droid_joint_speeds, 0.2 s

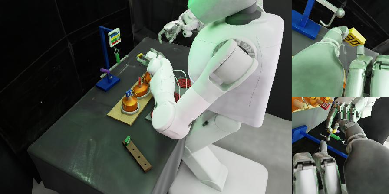R joints -1 -50 98 106 -72 40 -5, 390 -229 218, -10 88 -47, -96 4 28, 45, tips -48 -69 200, -46 -124 200, -24 -79 95, -4 -82 90, 15 -87 80. L joints 41 -31 27 107 104 -9 18, 472 -53 202, 97 -21 8, -19 -96 -18, 31, tips -46 77 196, -46 119 197, -25 78 98, -4 80 93, 15 85 83. Camera -16 879 870, 32 -66 -68, -90 -43 -2

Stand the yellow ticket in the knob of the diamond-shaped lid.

[0.00, 0.00, 0.00, 0.00, 0.00, 0.00, 0.00, 0.49, 0.000, 0.000, 0.000, 0.000, 0.000, 0.000, 0.000, 0.000, 0.000, 0.000, 0.000, 0.000, 0.000, 0.000, 0.000, 0.20, -0.02, -0.18, -0.07, 0.62, -0.10, 0.08, 1.00, 0.000, 0.000, 0.000, 0.000, 0.000, 0.000, 0.000, 0.000, 0.000, 0.000, 0.000, 0.000, 0.000, 0.000, 0.000]
